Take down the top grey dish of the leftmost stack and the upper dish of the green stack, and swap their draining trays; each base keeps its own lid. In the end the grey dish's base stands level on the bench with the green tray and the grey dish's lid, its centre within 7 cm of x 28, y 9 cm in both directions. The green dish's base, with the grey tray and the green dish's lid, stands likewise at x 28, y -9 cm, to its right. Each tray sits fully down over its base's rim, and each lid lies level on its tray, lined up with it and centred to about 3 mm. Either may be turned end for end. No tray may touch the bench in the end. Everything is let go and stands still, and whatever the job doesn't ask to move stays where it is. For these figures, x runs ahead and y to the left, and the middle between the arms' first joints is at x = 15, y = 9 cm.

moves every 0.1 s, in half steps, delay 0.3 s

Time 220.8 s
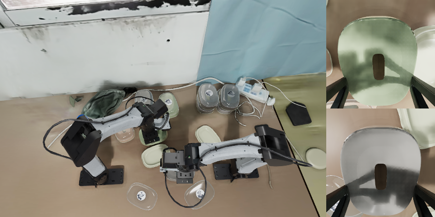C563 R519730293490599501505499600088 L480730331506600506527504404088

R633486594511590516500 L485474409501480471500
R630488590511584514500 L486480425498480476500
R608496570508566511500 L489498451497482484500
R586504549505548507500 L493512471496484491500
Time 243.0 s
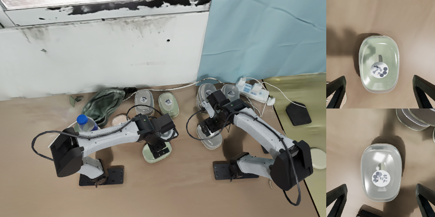C563 R553720338490598515588502548097 L491720317516598508543500410097

hold
hold
hold
hold
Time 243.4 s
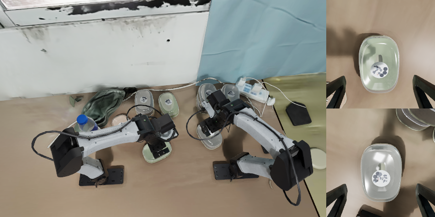C563 R553720338490598515588502548097 L491720317516598508543500410097

done
